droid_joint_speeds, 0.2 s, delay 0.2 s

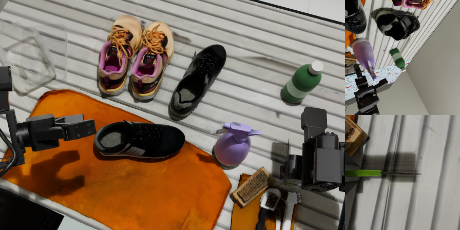R joints -43 -47 59 -91 -132 61 -72, 369 -218 41, -1 0 -100, 17 -99 0, 9. L joints 35 31 40 -133 105 64 -1, 299 222 244, 58 -75 -32, -23 -53 82, 107. Camera 163 16 826, 32 11 -94, 33 -94 0

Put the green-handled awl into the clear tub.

[-0.24, -0.11, 0.30, -0.09, -0.10, -0.15, 0.10, 1.00, 0.01, 0.07, -0.03, 0.04, 0.20, -0.04, 0.12, 0.00]
